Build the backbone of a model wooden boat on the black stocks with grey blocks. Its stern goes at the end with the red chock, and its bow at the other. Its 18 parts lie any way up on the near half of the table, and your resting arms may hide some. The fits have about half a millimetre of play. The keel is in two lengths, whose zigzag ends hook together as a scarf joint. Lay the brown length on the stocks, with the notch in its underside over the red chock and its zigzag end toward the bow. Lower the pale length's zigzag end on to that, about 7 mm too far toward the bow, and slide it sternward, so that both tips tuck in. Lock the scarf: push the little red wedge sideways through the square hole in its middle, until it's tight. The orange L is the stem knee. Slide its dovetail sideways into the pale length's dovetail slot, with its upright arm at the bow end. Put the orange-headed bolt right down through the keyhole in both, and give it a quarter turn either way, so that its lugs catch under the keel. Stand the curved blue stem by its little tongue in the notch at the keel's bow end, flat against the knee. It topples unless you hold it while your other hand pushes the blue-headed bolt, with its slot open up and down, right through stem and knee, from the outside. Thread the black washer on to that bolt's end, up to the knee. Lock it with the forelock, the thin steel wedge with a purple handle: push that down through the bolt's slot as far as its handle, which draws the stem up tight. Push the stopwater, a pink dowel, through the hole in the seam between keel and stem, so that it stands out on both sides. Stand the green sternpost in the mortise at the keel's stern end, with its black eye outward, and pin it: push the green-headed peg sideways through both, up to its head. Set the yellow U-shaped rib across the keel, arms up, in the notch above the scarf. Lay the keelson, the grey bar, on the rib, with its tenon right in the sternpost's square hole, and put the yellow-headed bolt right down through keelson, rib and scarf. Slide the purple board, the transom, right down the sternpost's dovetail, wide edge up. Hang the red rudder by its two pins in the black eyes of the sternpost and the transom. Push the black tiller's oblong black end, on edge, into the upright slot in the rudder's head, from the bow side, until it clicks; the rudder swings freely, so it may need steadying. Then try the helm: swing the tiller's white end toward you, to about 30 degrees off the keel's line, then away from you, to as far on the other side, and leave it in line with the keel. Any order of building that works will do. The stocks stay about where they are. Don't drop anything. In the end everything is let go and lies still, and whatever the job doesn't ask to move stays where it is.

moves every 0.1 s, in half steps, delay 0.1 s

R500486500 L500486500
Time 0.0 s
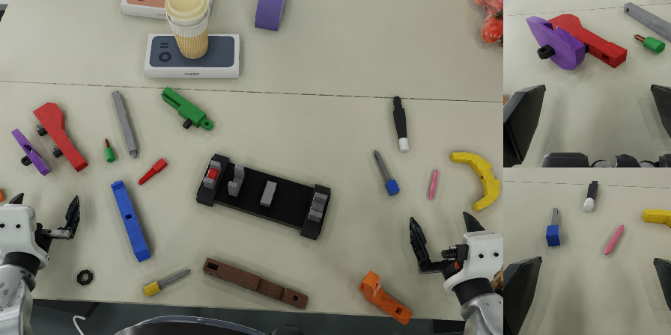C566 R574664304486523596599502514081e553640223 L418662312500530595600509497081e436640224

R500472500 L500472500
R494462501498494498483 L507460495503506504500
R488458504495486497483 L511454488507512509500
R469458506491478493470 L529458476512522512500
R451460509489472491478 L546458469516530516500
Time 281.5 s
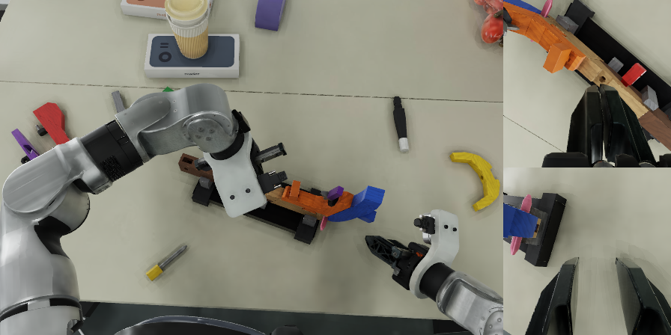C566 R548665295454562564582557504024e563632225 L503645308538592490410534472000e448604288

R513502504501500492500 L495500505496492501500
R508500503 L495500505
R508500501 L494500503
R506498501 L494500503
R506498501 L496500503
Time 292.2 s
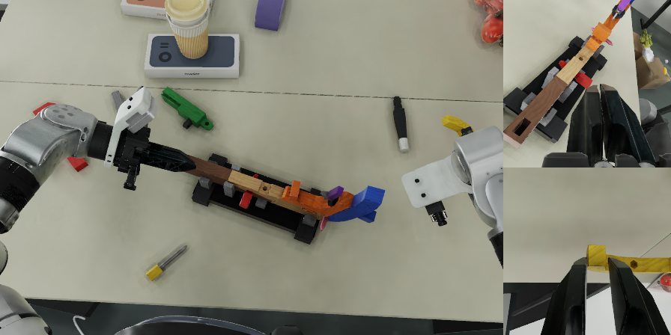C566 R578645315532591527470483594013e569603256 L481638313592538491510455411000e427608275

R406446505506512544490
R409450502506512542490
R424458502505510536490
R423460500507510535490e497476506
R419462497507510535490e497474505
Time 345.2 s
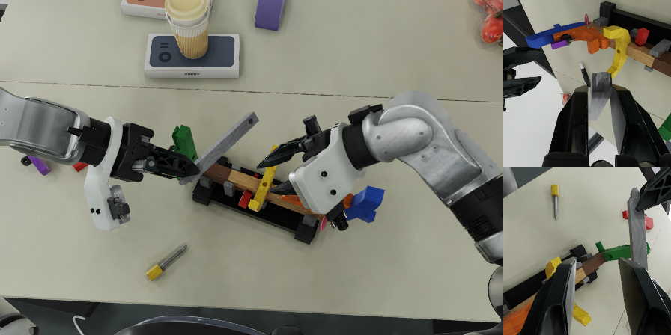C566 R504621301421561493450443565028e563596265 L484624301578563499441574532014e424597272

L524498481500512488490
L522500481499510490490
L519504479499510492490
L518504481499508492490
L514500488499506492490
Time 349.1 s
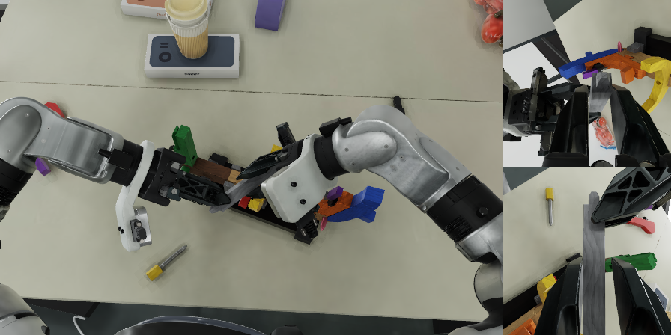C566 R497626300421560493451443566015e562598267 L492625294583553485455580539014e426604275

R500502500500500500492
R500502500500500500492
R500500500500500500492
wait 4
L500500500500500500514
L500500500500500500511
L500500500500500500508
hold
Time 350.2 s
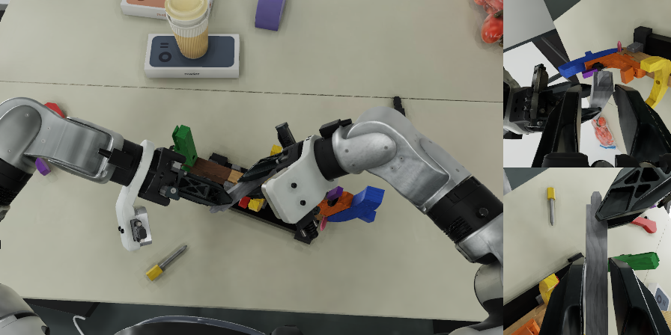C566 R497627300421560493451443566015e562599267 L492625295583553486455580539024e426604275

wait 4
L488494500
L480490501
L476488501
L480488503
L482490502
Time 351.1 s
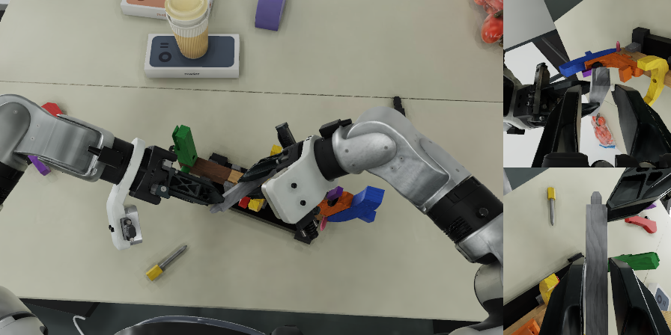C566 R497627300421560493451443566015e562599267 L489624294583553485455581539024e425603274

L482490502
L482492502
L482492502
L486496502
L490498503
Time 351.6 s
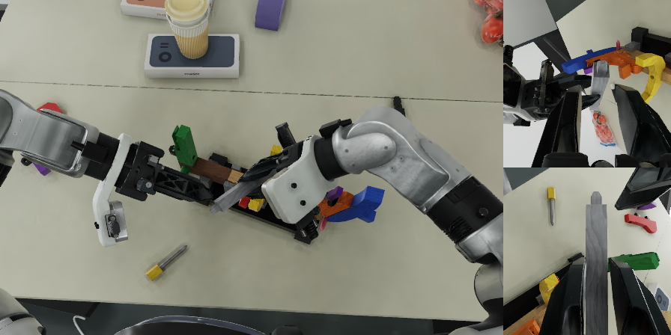C566 R497627300421560493451443566015e562599267 L486622295584553485456581539024e425601274

L494502503e497488496
L496502503e497488496
L496508503
L498508500
L498506502
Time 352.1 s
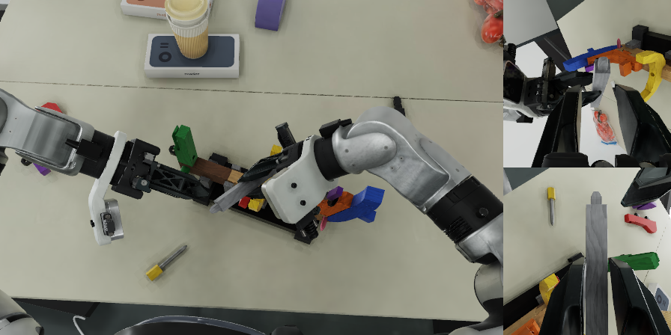C566 R497627300421560493451443566015e562599267 L486621295584552485456581539024e424600273

L498504502
hold
hold
hold
L492496501493490495500
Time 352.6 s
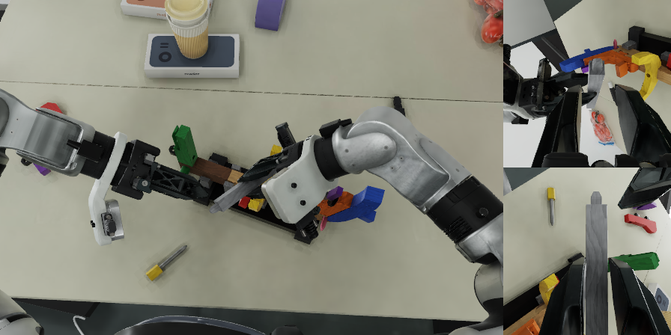C566 R497627300421560493451443566015e562599267 L486622295583553485455581539024e424600272

L486494504485482492500
L484494504478474487500
L488496504473472483500
L489502506471468482500
L493504507471466482500
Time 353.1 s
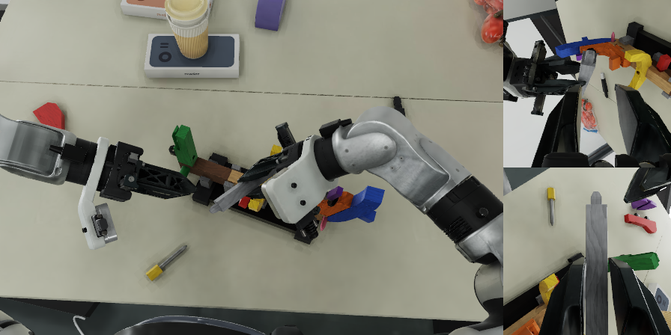C566 R497627300421560493451443566015e562599267 L482623297588547495455587518024e420599267

L495506509473466481500
L495506509473466481500
L495508511473464481500
L495510511473464481500
L497512510473464481500
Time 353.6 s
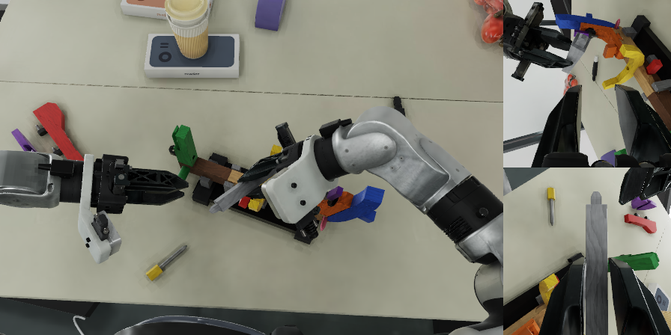C566 R497627300421560493451443566015e562599267 L479626298592537511464593488024e417597260

L497514510471464482500
L496514513471464482500
L494516513471464482500
L494518513472464484500
L494520513472464484500
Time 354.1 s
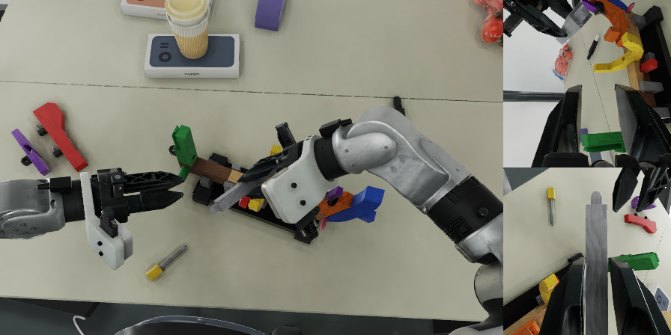C566 R497627300421560493451443566015e562599267 L478630301591530529481591463024e416594256

L493520511470464484500
L491522511470462484500
L489524512470462484500
L489526512470462484500
R494500501498504500490 L489528512470464486500
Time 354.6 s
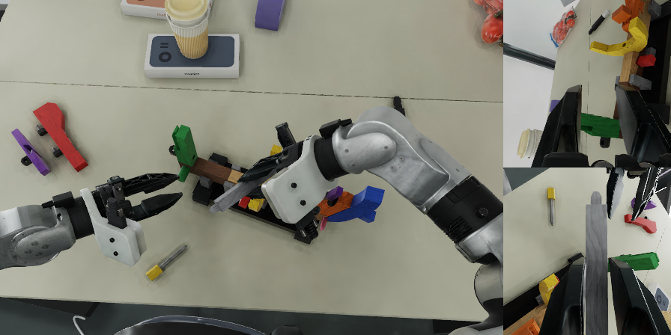C566 R497627300421560493451443566015e561598267 L477634303584528547504582443024e415593254

R490500501498506498490 L489528510470464486500
R469502510497514494490 L489530510470464486500
R452506517497518492490 L489532508468464484500
R439520523494528489490 L489534508468464484500
R437530527494534487490 L487534508468462484500
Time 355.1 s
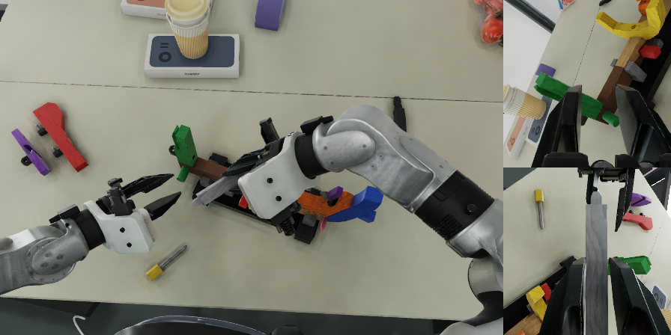C566 R489626302422562500456444570015e558597269 L474639306572531562529567432024e415595254

R453546527492540485490 L487534508470466486500
R468554529490544487490 L487534506472468488500
R490558530484546490490 L488530504476474489500
R502554528483544494490 L490526501481478491500
R514550528479542497490 L494520499485486494500
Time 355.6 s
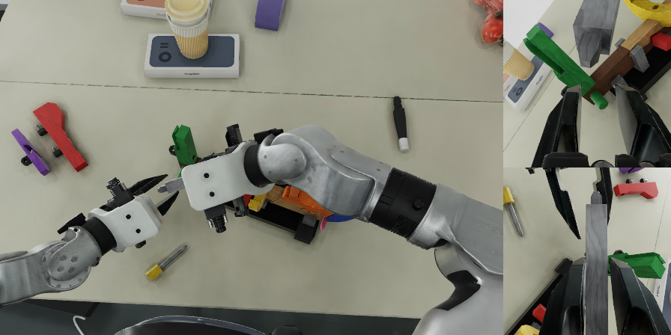C566 R481635308429568516475454585015e552597274 L472644309560536571550552431024e415597254

R520550528477540497490 L495516495489492495500
R522544527475540497490 L497512494492496497500
R526542529475540497490 L499510494494496497500
R526536529474538500490e490526503 L499510496494496497500
R524532529474536500490e488526504 L499510496494496499500
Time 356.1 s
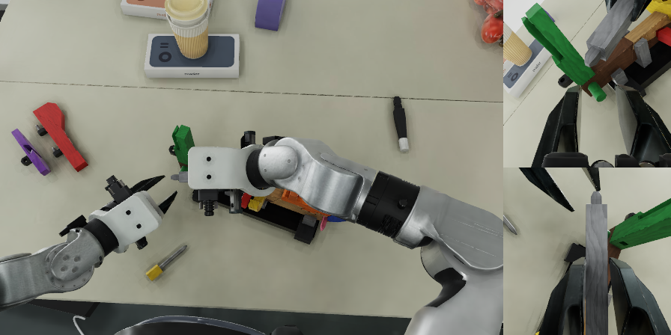C566 R485644312435573522500471596015e550601275 L471646309557538573555548432024e415598255

R524528529474534500490 L501508494
R524524525476532499490 L501506494
R519518518480524499490 L503502494
R516516514482520499490 L503502494
R514516510484518498490 L503502494
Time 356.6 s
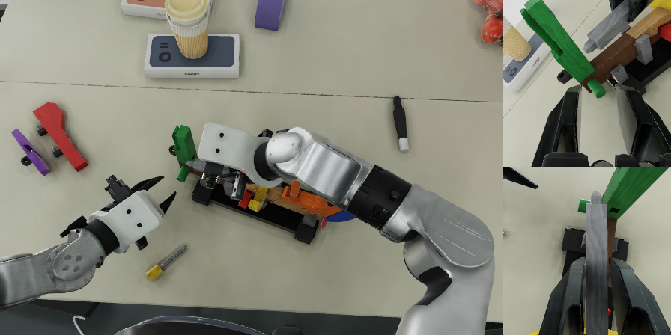C566 R488649316440576523520487597015e548604276 L471647309556539573556547432024e415599255

R514512510486518500490 L501502496
R511512509486516500490
R510512511486516498490
R505512507490512497490
R505508505494508497490
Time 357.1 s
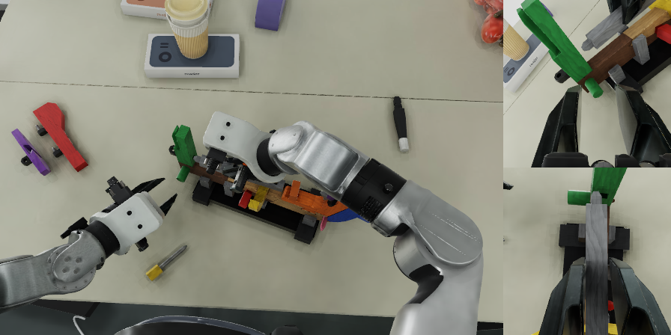C566 R490651318442579521532499595015e545605277 L471647309556539573556546431024e415599255

R505504503496506499490
R503504504
R503504506498504498490
R503504504498504498490
R503504504
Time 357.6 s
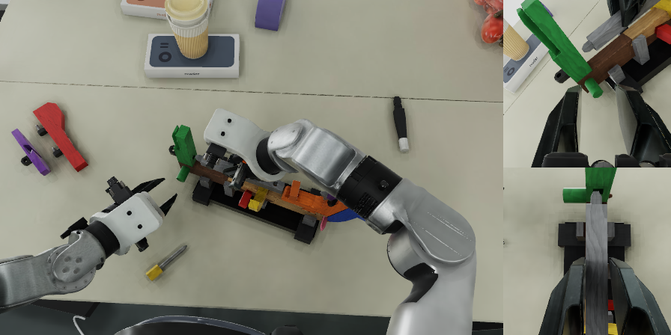C566 R490652318443580520536502593015e544605277 L471647309556539573556546431024e415599255

hold
hold
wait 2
R500504502
R498506502498500498490
R496508503
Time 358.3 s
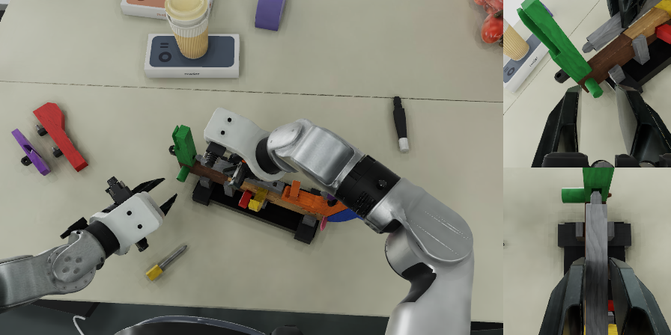C566 R490652318443580520536503593015e544605278 L471647309556539573556546431024e415599255

R498508502
R499506504
R497504505
R493502505
R491502505
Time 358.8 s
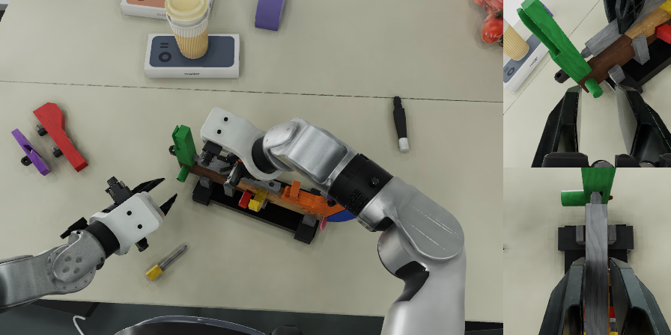C566 R488653319443580519537504593015e542606278 L471647309556539573556546431024e415599255

R491502507
R489500508
R489500506
R489500506
R493500505
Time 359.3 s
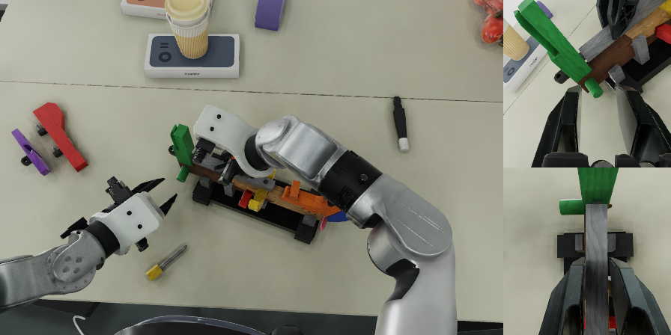C566 R486653320444580519537504593015e539605279 L471647309556539573556546431024e415599255

R496500503
hold
hold
hold
R498500500502498500514 L500502500502504502500
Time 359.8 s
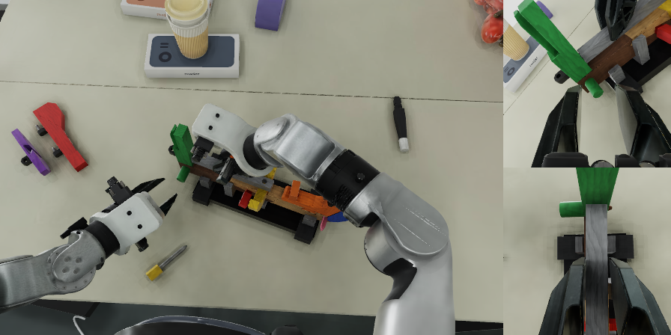C566 R486653320444580519537504593015e539605279 L471647309556539573556546431024e415598254

R500500500500500500510 L500502498505506503500
R500502500500500500507 L499502496505510509500
R504504499 L501504494508514511500
R512494496 L501506492510520517500
R519484493 L501506490513524520500
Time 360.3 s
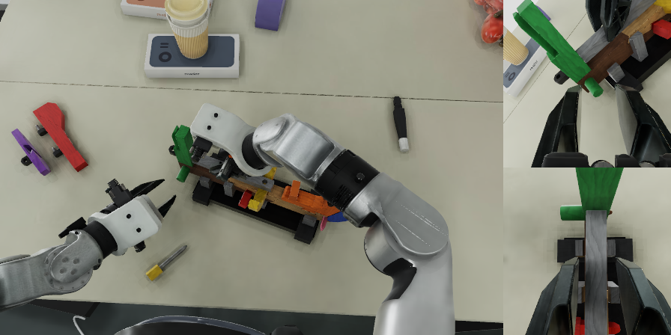C566 R486653320443580519537503593024e540605279 L471647308559539570549552430024e415598254

R523472491 L498506486515530524500
R521464489 L498506484518532528500
R523460475507502507500 L497508480518534530500
R525460460514502512500 L497510478518534530500
R526458442522502515500 L495508480518532528500
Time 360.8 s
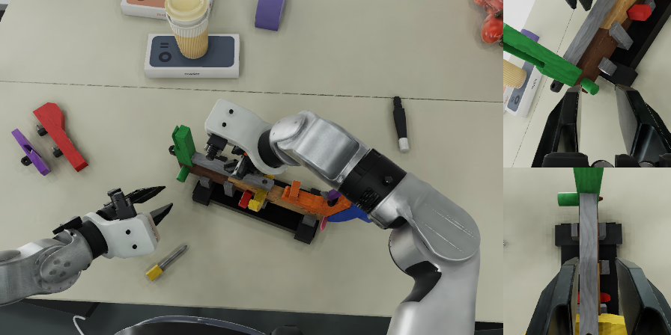C566 R493647318444579525539499592024e548603276 L470649304566544561521567429024e415596254

R520458429527500517500 L496508482518532526500
R514464438524498513500 L494506489513524520500
R514464438526498515500 L494506489513524520505
R520468437528498516500 L494506487515526522505
R521474447524500515500 L494506489513522518500
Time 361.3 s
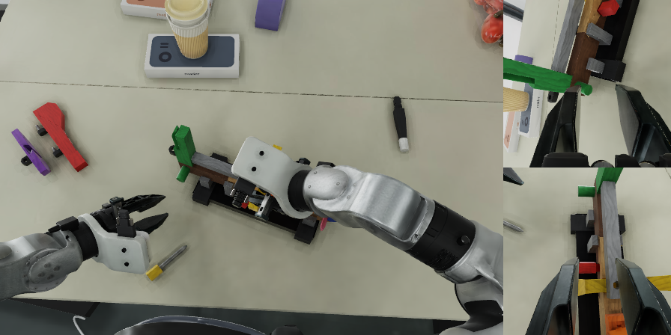C566 R501641305439568540541484590024e563605263 L469650301570548552496576435027e415594253

R519474449528498516500 L494506487515524520500
R527478448535500519500 L492506487517526524500
R544484452543504518500 L492506483520532530500
R535480459547500520500 L492506483520532530500
R535484473549498521500 L492508483520534530500
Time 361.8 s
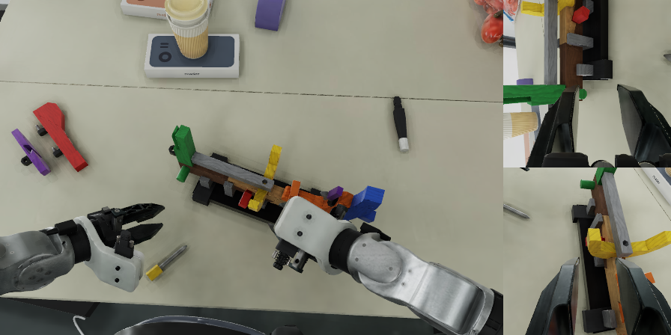C566 R510640294434550556548470583024e574605243 L468651297571555544471580447028e415592252

R540490480549498521500 L492508483520534530500
R545500490547498520500 L492508483520534530500
R550512493543498516500 L490508483520534530500
R548518495536500513500e496548470 L492508483520534530500
R546524494528500510500e492552473 L490508483520534530500
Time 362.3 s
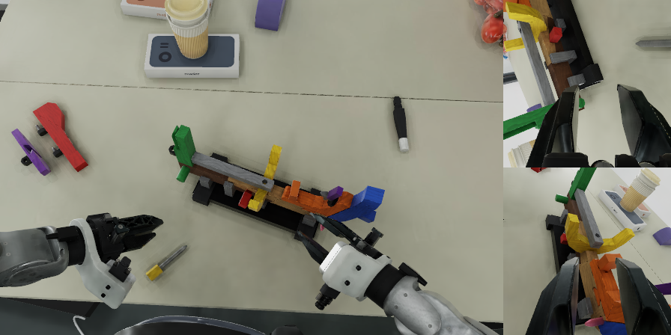C566 R519642293430520569554452569024e575606230 L466653293569564534444577469028e416589252

R538518495521502507500 L490508483522532529500
R529510494517500504500 L490508485522532529500
R521510489508500503500 L490508487522532529500
R516510488 L490508489522532529500
R511508490 L488508488522532529500
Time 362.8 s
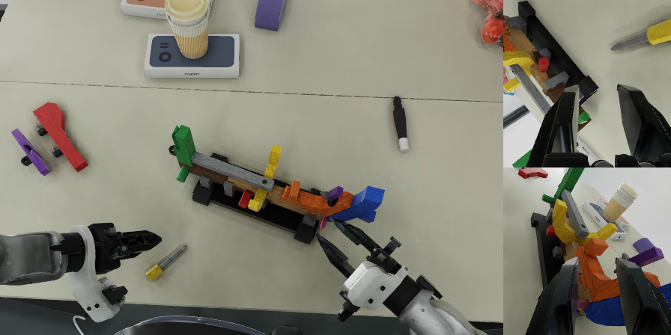C566 R525643293430508571556445562024e574613228 L464655288562573527425565496028e417587251

R507508493 L488506488522534529500
R503508494 L488506489522534529500
R503508494 L491508491522534527500
R503506494 L490510489520532528500
R503508494 L490510489522532529500
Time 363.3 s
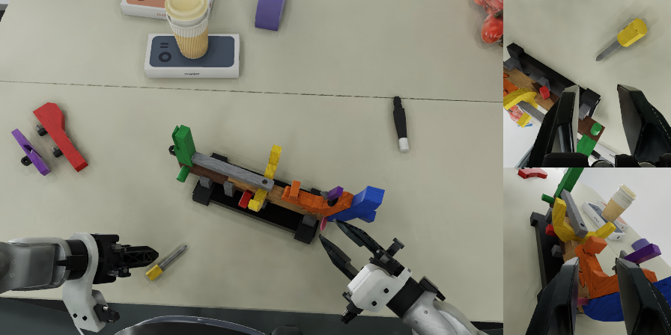C566 R526644292430508571556445562024e574613227 L462657284553582523416548524028e417585250

R501504496 L491508491522532529500
L491508493522532529500
L491510495522532527500
L493512493522534527500
L495514495522532527500
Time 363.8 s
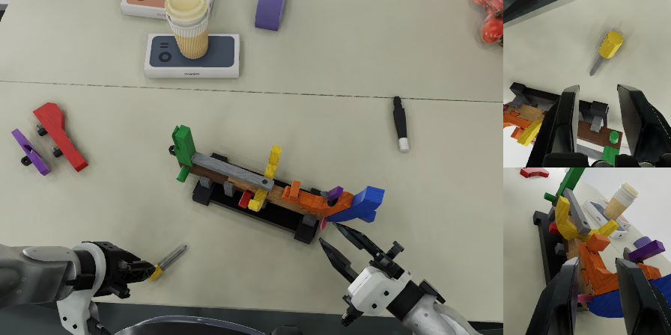C566 R526644292430508571556446563024e574613227 L461659281542588524418525551028e417585250

L495514495522532527500
L495514497519528524500
L496514499517524522500
L498512502512516514500
L498508502508512511500
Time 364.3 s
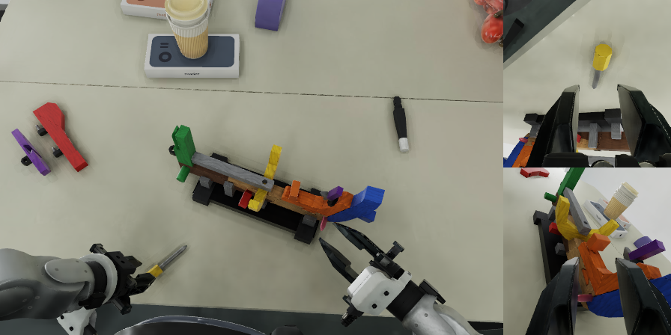C566 R526644292430509571556446563024e574613227 L461662280532591527427506568028e416588252

L497506505505506507500
L499504504505504505500
L501504504505504503500
L501502504505504503500
L501502504
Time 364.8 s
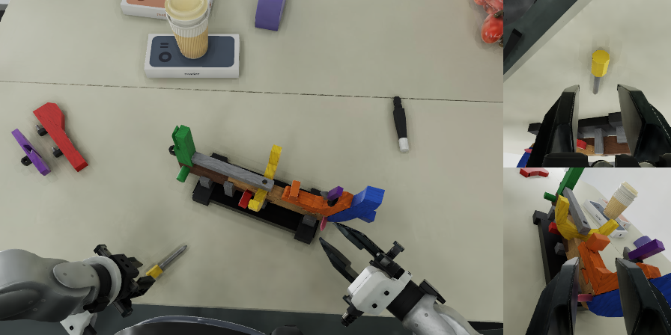C566 R526644292430509571556446562024e574613227 L460663280530591528430501571028e416590253

L501500504
L503500506
L503498506
L503498504
hold
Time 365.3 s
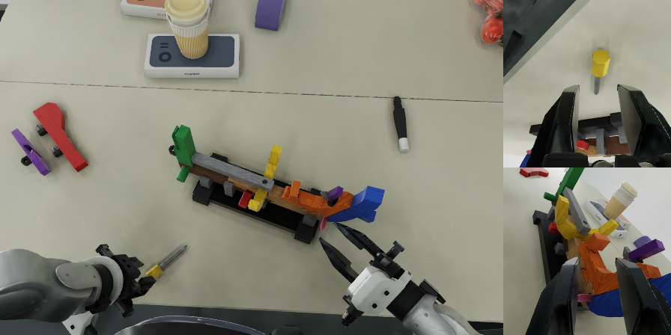C566 R526644292430509571556446562024e574612227 L461663280530591528431500572028e416591253

hold
hold
hold
L500508502
L503518504
L503526504
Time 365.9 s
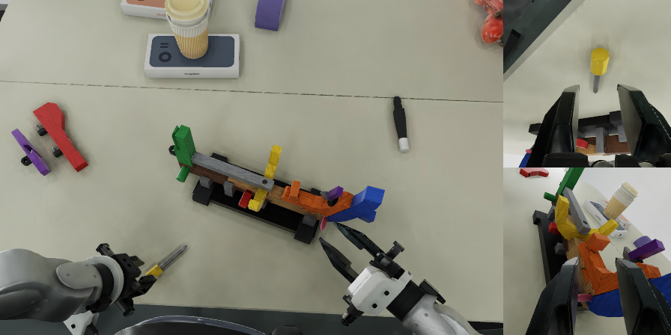C566 R526644292430509571556446562024e574612227 L462664281531591529431500572028e416592253

L499528504
L494520501
L496518501
L496518501
L500520500
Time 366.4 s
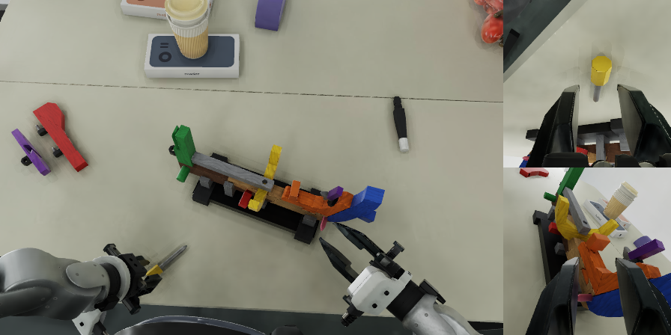C566 R526644292430509571556446562024e574612227 L462668282531591529430500572028e415597255

L496514499
L498514498
L498516500
L498516500
L498514498
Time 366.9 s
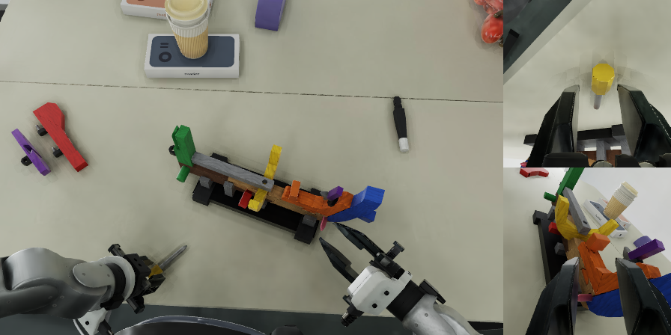C566 R526644292430509571556446562024e574612227 L463670282530591529430500572028e415600256

L495508497
L497506496
L495504497500500502479
L497504496500500502479
L497502496500500500488
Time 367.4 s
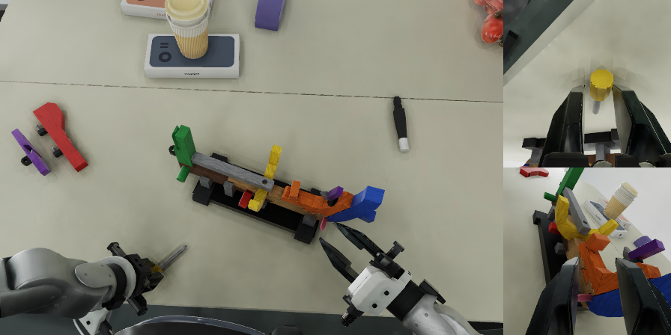C566 R526644292430509571556446562024e574612227 L462671282530591530430499572014e415601256

L500502498498500500493
L500502498498500500493
L499502496498500500493
hold
hold
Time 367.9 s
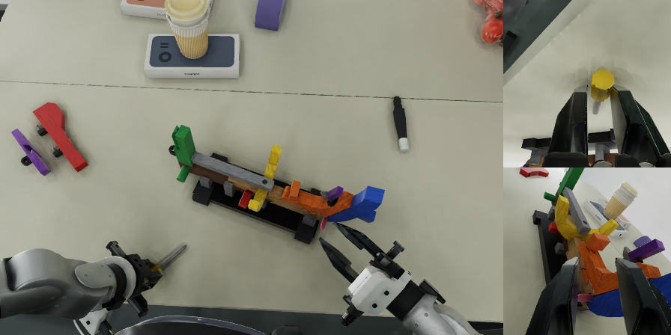C566 R526644292430509571556446562024e574612227 L462671283529591530430499572014e415601256

hold
hold
L497488496
L497474496
L501464496494496497490
L512460502491492491490
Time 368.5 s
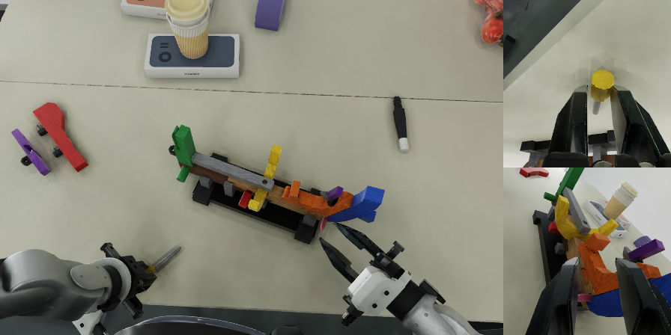C566 R526644292430509571556446562024e574612227 L460669282527592529429499571014e415598256

L517462506482482488490
L521460507478476487490
L524460511474470485490
L524458513472468486490
L527458519470466488490
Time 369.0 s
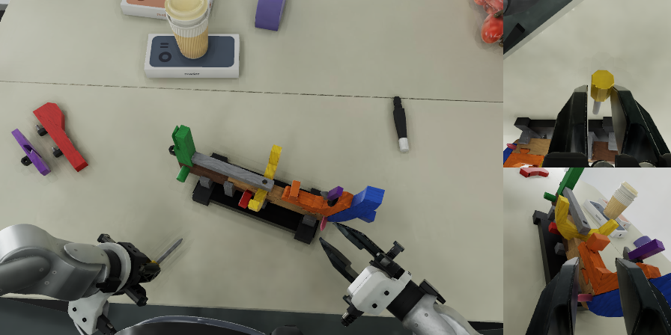C566 R526644292430509571556446562024e574612227 L464661282531593518419516557014e416596257

L529458520470466488490
L531458520470464486490
L529456522470464486490
L531456522470464486490
L533458522470464486490
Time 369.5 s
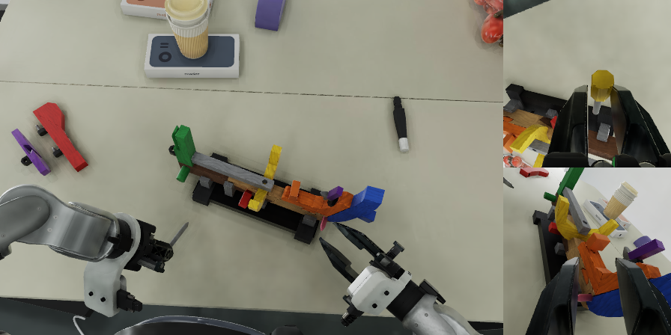C566 R526644292430509571556446562024e574612227 L470653286536593505411533531014e418599263

L532460524470464488490
L534460526470464486490
L536460527470462486490
L536460527470462486490
L536460529472462486490
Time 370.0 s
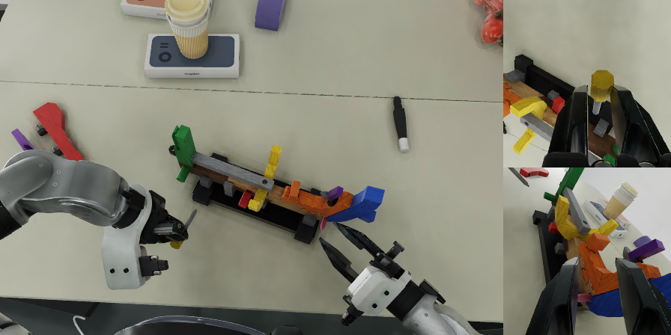C566 R526644292430509571556446562024e574612227 L476647290543590493410543499014e421600269

L536460529472464486490
L537460531472464486490
L537460531472464486490
L537460531472464486490
L537460531472464486490
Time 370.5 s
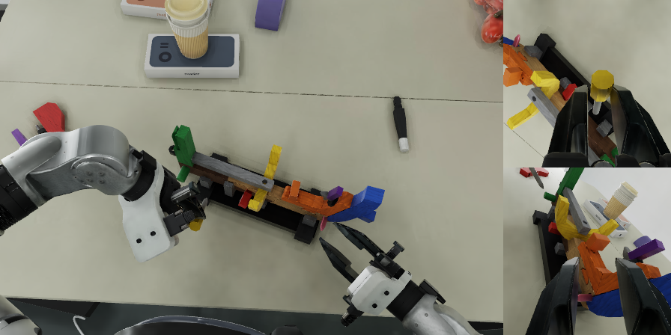C566 R526644292430509571556446562024e574612227 L483642294552584485417545467014e424602273

L539462531472464486490
L537462531472464486490e514510516
L537462531474464485490e514510514
L537458533473464483490
L537458535475464483490
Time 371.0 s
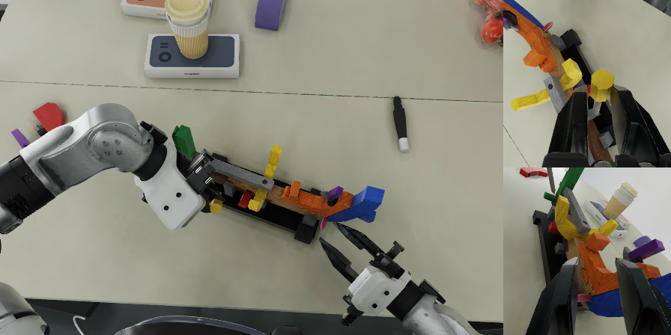C566 R526644292430509571556446562024e574612227 L490638299562576481433540437014e427604276

L539460535473464483490
L539460535475464483490
L539458537475462483490
L537460535475462483490
L537462537475462483490
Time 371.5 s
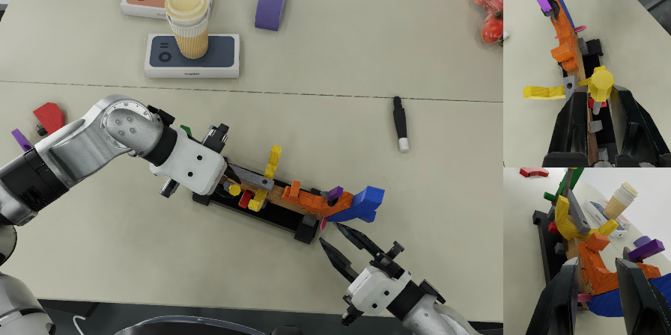C566 R526644292430509571556446562024e574612227 L497635303572567483455527415014e430605279

L537466535475464483490
L535466536477464483490
L526468527486476486490
L524470525488476486490
L523472523488476486490
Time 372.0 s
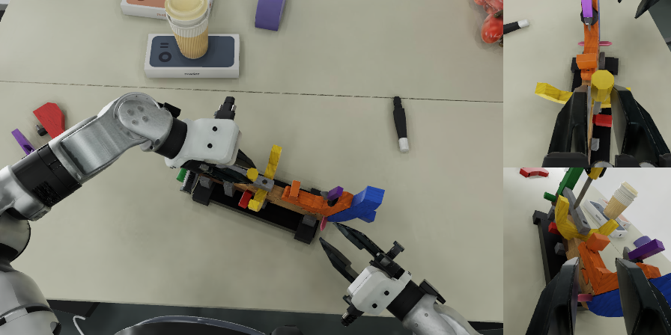C566 R526644292430509571556446562024e574612227 L502634308580559488476513404014e432606280

L521472521488478488490
L519476520488480488490
L519478520488480488490
L517478518492482489490
L512478514495484491490
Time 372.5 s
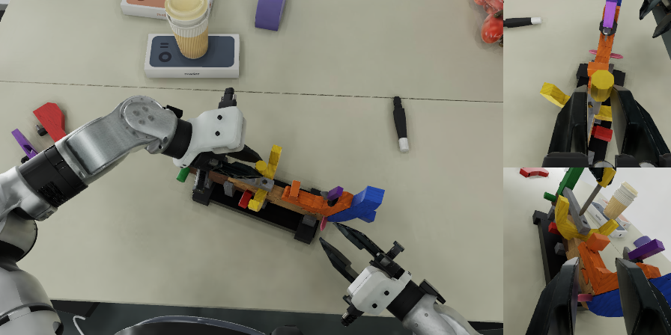C566 R526644292430509571556446562024e574612227 L505635310584554493491501400014e433607281

L512480512495486491490
L512480511497490490490
L510480511499492492490
L507480509499494494490
L505482509499494494490
